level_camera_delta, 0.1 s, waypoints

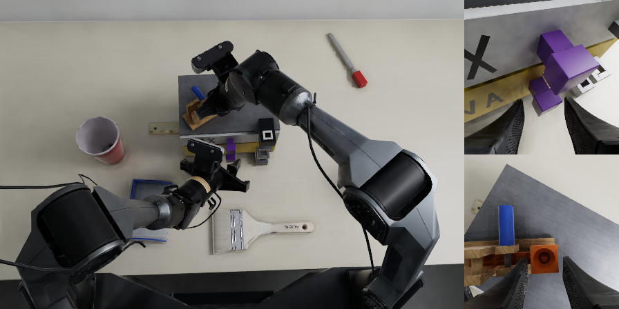R -2 683 393, -21 92 34, 82 -2 57, 36. L 6 802 294, 45 61 66, 89 -23 -40, 42. Camera 848, 2 93 36, 100 -2 0

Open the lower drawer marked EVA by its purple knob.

R500500500500500499499 L504496505500499497470
